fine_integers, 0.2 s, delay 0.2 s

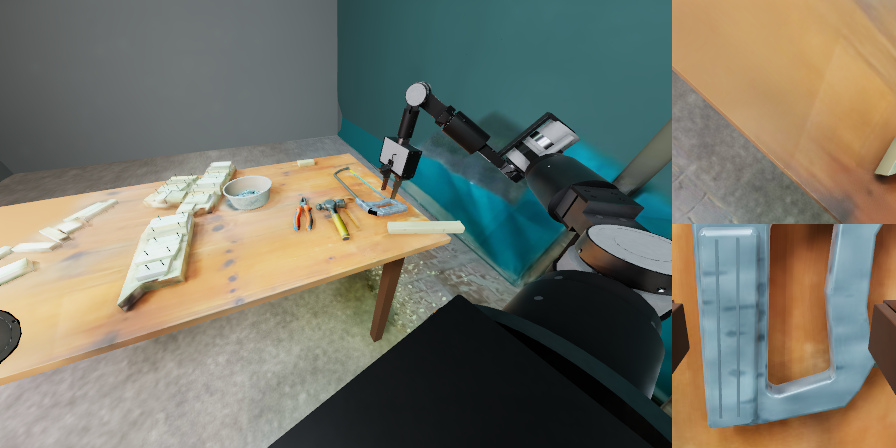R 575 -544 81, 3 11 -99, 97 -23 1, 55. L 540 436 252, 58 1 -82, 47 -83 32, 74. Base. Head -34 38. Camera 123 -32 458, 66 -42 -62, -55 -84 0
57537,-54365,8084,-24057,-19062,-1501,5500,53954,43612,25190,27166,8436,8714,7400,0,0,0,-5860,6624

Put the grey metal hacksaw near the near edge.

61103,-53704,7534,-23318,-19311,-2133,5433,53954,43615,25190,27166,8437,8714,7400,5,-2,14,-5852,6621
